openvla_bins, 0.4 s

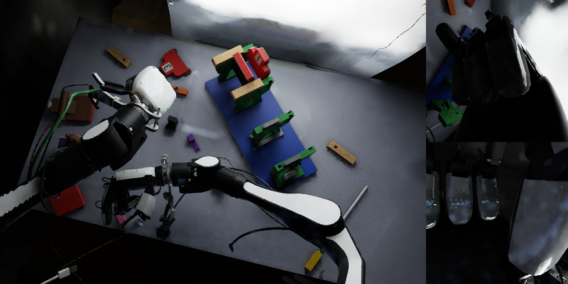R -213 180 786, -36 54 -76, 93 30 -23, 28, tips 44 101 71, 47 46 76, 26 78 11, 41 75 -2, 54 74 -18. L -171 -80 828, -5 38 92, 57 -75 33, 36, tips 39 -102 76, 40 -39 79, 23 -72 15, 36 -75 1, 52 -72 -12. Camera 985, 0 -24 -97

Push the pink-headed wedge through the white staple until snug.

131 132 140 184 126 113 92 128 128 128 128 128 128 128 128 128 128 128 128 128 128 128 128 128 128 128 128 128 92 128 128 128 128 128 128 128 128 128 128 128 128 128 128 128
